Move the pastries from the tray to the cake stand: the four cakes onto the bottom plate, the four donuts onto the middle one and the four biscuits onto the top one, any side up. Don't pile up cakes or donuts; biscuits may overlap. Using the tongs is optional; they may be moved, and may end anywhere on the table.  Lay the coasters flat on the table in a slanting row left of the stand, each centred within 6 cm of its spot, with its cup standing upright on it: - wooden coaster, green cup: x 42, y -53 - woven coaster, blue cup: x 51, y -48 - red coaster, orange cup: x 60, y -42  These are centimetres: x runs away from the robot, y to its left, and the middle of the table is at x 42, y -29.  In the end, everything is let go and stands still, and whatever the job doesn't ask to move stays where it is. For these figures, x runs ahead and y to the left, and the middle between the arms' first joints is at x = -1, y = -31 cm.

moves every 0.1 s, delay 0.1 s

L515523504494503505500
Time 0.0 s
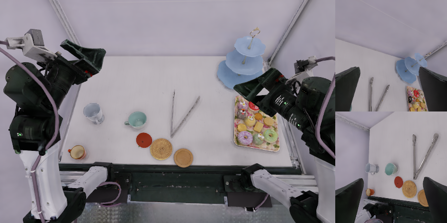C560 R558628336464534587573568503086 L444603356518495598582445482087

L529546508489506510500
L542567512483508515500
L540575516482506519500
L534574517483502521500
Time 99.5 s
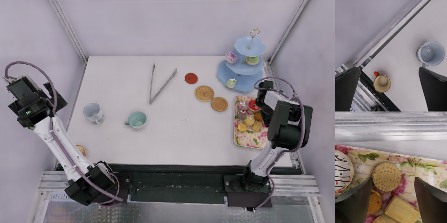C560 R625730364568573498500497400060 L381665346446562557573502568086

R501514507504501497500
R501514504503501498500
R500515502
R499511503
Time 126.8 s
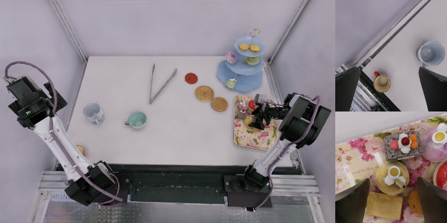C560 R603731368429563532541500591067 L381665346446562557573501568086

R497515501500502503500
R496511500500502503500
R497506500500502503500
R498505499499501502463
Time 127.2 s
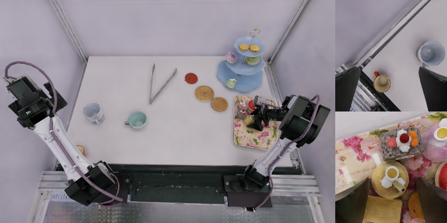C560 R602733368429562533542500591067 L381665346446562557573501568086

R498506498499500502463
R499505498499500501473
R499505498499500501479
R499505498499500501479
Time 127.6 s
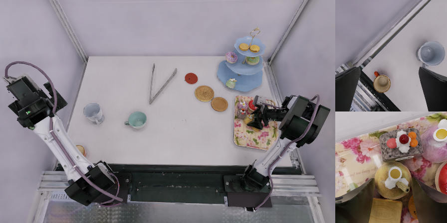C560 R602733369428561534542500591051 L381665346446562557573501568086

R499505498499500501479
R499506498
R499506498
R499485498
R499464498
R498444498
R499427499499499500490
R494422503501504499490
R486427504500509501490
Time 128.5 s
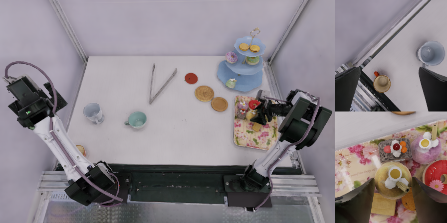C560 R604718371430561536543496590051 L381665346446562557573501568086

R474450512501521503490
R468467525504530505490
R467484536508538505490
R473490548511543505490
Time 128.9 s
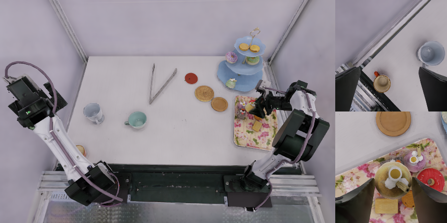C560 R593709372437560548559497581051 L381665346446562557573501568086

R482490559514547503490
R487486565517550501490
R490481568520552501490
R493475568522554500490
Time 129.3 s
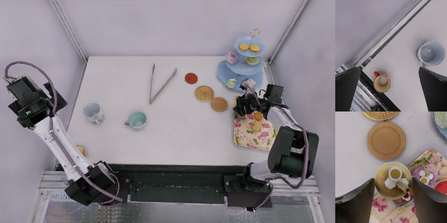C560 R580715382457559569583494556051 L381665346446562557573501568086

R496473566524555500490
R497476563523555501490
R498480558523556502490
R499477556524556502490
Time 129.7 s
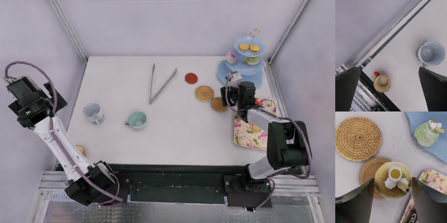C560 R571718395490553584597487520051 L381665346446562557573501568086

R498466558527557501490
R496461557529556501490
R495463552528556502490
R495470544526556502490
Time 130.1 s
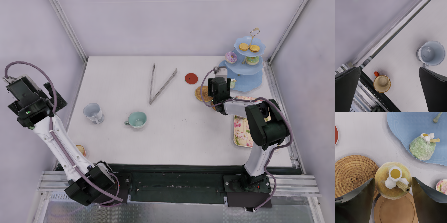C560 R562717412528539588596484476051 L381665346446562557573501568086

R497477538523555501490
R498484532520554500490
R515493529516547499490
R531501526512540497490
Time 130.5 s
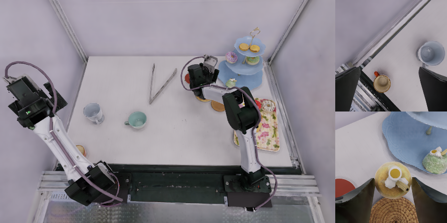C560 R554715431562527573577497436051 L381665346446562557573501568086

R549507517507528495490
R558506516504519494490
R558499513503513494490
R548491517505509495490
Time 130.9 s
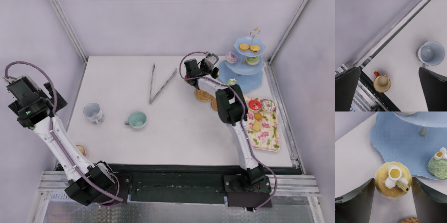C560 R566721438576524561563498422051 L381665346446562557573501568086

R531494514504506496490
R519501512503503497490
R507500508503502498490
R503494507504502499490
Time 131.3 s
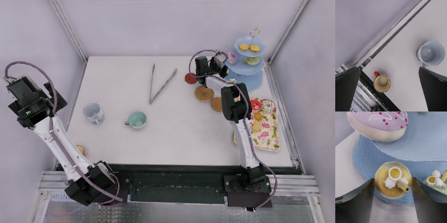C560 R575724441578523558560496420051 L381665346446562557573501568086

R503488505505502499490
R503485505506503499490
R503485504505503499490
R503486503505503499490
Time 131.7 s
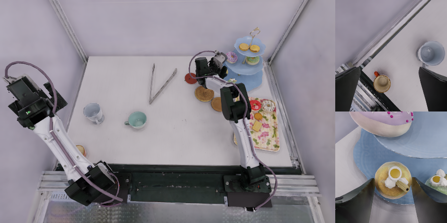C560 R575724441578523559561496421051 L381665346446562557573501568086

R504486503505503499490
R504486503505503499490
R504487502505503499490
R504487502504503499490
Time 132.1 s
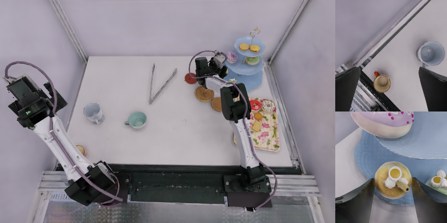C560 R575724442578522559561496421051 L381665346446562557573501568086

R504488502504503499490
R504488501504503499490
R504488501504504499490
R504488501504504499490
R504488501504504499490
R505488501504504499490
R505488501504504499490
R505489501503503499490
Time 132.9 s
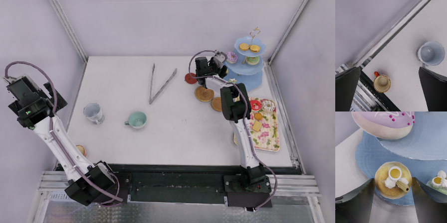C560 R574723442578522559561497421051 L381665346446562557573501568086

R504490500503503499490
R504490500503503499490
R503490500503503499490
R503490500503503499490
R503490500503503499490
R504489500503503499490
R504490500503503499490
R504495500503503499518
R503500500503503499518
R503500500503503499516
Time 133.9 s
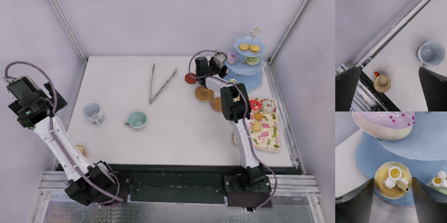C560 R574723442577522559561497421067 L381665346446562557573501568086

R503500500503503499500
R504499499502503498500
R504498499502503498500
R504497499502503499500
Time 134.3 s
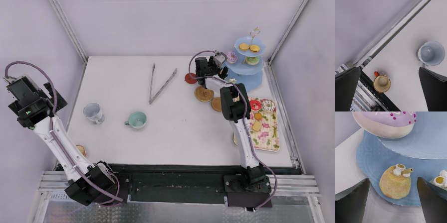C560 R574724443577522560561498421068 L381665346446562557573501568086

R504498498502503498500
R494495491502503498500
R483492484502503498500
R471484473501504498500
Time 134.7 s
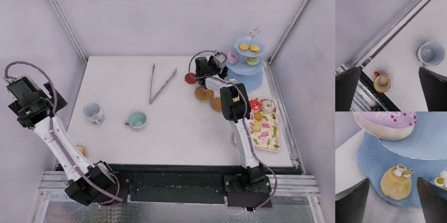C560 R574724442578521559561499421068 L381665346446562557573501568086

R457474464501503498500
R466464449499497500480
R483451437499493502480
R515448429498487505485
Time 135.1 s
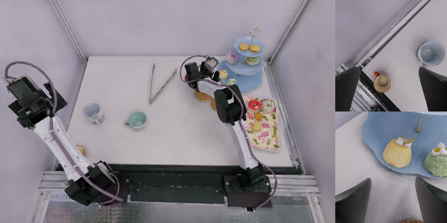C560 R561724428575525562565490425049 L381665346446562557573501568086

R532451434499482510500
R540462439498477512500
R539473444496474512500
R535478446495471512500
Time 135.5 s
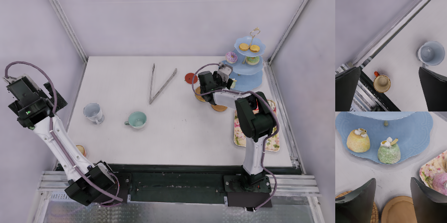C560 R576713403562536570577492436048 L381665346446562557573501568086

R530480446494469511500
R528482444493467511500
R527484442492466510500
R515504455492471507500
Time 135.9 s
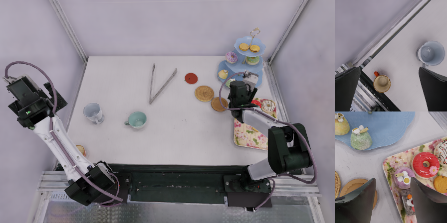C560 R591706384540546580590499456048 L381665346446562557573501568086

R503524468492476504500
R489531485492481502500
R486526494494486501500
R491505501500492500500
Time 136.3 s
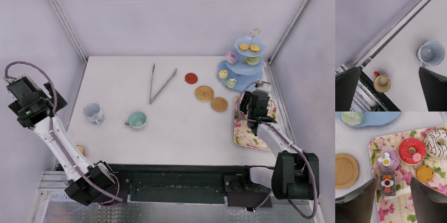C560 R594712375524554581596500471048 L381665346446562557573501568086

R495498503502495500500
R497498503503497500500
R499498502503498500500
R499498502503498499500
